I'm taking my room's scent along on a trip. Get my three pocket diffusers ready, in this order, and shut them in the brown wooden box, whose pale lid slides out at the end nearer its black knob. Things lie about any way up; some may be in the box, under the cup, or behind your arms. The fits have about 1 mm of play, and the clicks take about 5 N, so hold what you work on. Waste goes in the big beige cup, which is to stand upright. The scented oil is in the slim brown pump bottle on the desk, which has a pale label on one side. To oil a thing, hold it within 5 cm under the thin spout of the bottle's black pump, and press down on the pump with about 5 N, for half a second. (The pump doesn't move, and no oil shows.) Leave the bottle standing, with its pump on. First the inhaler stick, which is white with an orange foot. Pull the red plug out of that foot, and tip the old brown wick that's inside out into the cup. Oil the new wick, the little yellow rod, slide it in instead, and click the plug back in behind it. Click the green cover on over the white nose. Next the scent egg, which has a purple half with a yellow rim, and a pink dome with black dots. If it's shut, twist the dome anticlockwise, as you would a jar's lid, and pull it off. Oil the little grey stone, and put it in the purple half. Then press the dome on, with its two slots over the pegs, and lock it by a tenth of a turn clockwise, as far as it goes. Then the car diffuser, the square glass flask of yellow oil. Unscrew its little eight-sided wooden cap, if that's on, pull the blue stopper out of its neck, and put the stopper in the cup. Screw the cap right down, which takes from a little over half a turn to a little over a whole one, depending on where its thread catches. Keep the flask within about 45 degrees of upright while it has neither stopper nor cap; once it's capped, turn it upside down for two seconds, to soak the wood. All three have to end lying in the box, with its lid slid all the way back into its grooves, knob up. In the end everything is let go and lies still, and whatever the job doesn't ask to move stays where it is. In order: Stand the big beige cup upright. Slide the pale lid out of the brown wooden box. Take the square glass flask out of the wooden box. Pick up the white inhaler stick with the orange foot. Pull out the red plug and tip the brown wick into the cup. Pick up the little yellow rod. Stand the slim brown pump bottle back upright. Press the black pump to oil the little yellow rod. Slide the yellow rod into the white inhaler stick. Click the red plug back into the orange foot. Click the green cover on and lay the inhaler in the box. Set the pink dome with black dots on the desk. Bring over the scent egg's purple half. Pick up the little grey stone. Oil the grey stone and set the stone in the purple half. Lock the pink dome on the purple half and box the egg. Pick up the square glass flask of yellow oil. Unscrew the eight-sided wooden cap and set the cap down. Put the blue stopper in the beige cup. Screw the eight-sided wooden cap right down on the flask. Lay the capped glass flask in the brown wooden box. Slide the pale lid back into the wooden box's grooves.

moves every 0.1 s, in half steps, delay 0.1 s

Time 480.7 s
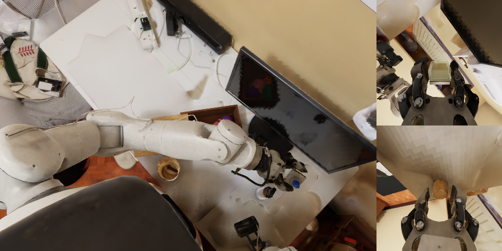C574 R547759220500600502592499538053e551657149 L568708274585543470552440561048e436693304

L470502512494502500490
L480500508
R500490500 L480502505494504500490
R500482500 L476498507493504498490
R503474503 L471502514494502500490
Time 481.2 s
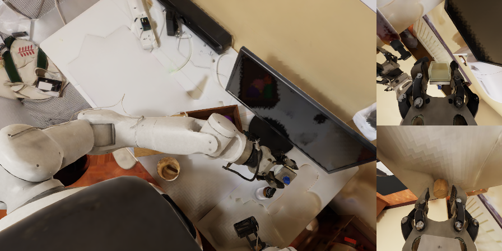C574 R547758219500600502592499538053e551657149 L562708276585541466553443563048e430694306

R503474503 L469502511494502500490
R503474503 L470500509493502498490
R501474501 L470500509493504498490
R503474503 L471502511494504500490
R503482503 L480502508
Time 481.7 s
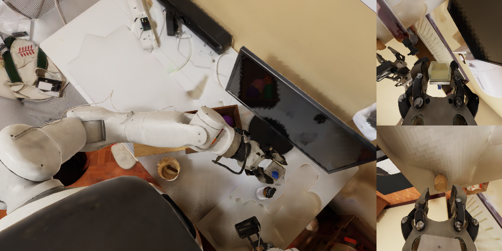C574 R547752219500600502592499538053e551655147 L556708278584539462554445564048e424695308

R500482506501500499476 L479500507494502500490
R497478508503498500476 L474498508493502498490
R498474513503498500484 L471502514494502500490
R500474511504498499500 L470502509494504500490
R500474511 L470500509494504500490
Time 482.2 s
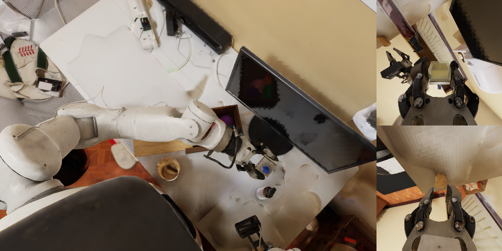C574 R546747220500600503592499539031e551653147 L550708281583537459555448565048e418694310

R498474510503496500500 L470500512494502500490
R498474513 L470500512493502498490
R500482508503498500500 L479502507
R500484514504496499500 L479502507496502501490
R495480518507496499500 L476498507494504500490
